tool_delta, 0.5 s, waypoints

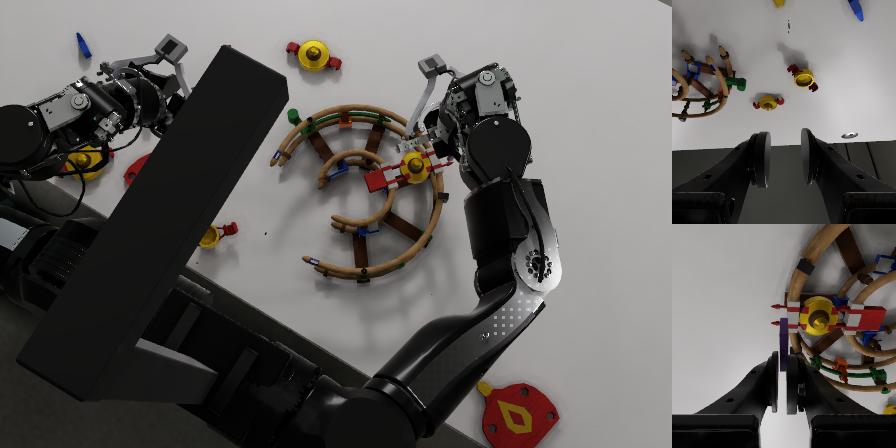R 152 1052 352, -6 98 18, -93 1 -36, 7. L -199 985 388, 36 80 47, -80 0 61, 28. Camera 1193, 0 98 21, 100 0 0

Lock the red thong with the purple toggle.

R505499534499503503493 L503505507498502497501
